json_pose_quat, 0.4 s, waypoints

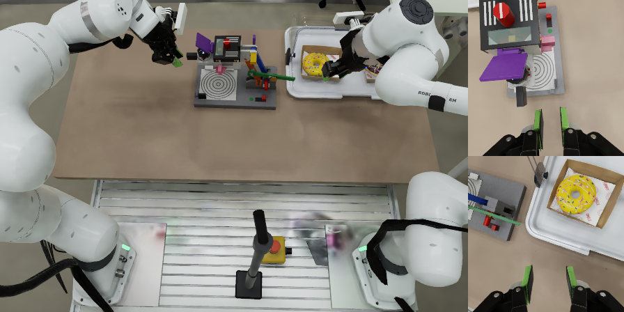R 452 -248 176, 25 23 -94, 32 -94 -15, 48. L 482 202 205, -1 -44 -90, -100 5 -1, 26. Camera -208 25 1051, 42 1 -91, 2 -100 0
{"right": {"position": [0.452, -0.248, 0.176], "rotation": [0.097, -0.974, -0.148, -0.141], "gripper": 0.048}, "left": {"position": [0.482, 0.202, 0.205], "rotation": [0.160, 0.672, -0.706, 0.157], "gripper": 0.026}}

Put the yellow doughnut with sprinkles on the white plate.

{"right": {"position": [0.466, -0.250, 0.170], "rotation": [0.045, -0.943, -0.284, -0.170]}, "left": {"position": [0.466, 0.206, 0.204], "rotation": [0.156, 0.667, -0.711, 0.157]}}
